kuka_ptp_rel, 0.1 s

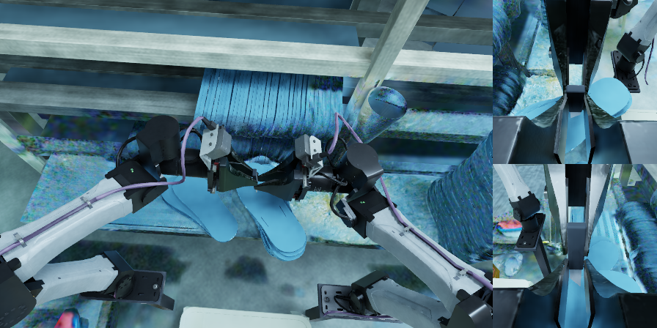R joints 29 65 38 29 -61 2, 197 -26 281, -1 100 2, 100 1 -1, 17. L joints -38 68 50 11 51 4, 197 -6 303, 2 -100 -7, -100 -2 3, 16. Camera -93 1 858, 50 1 -87, 7 -100 3

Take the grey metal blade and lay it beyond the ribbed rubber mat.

R: GRIP(0.0)
L: PTP_REL {A1 -0.16, A2 0.02, A3 -0.04, A4 0.10, A5 -0.17, A6 -0.02}
L: GRIP(0.0)
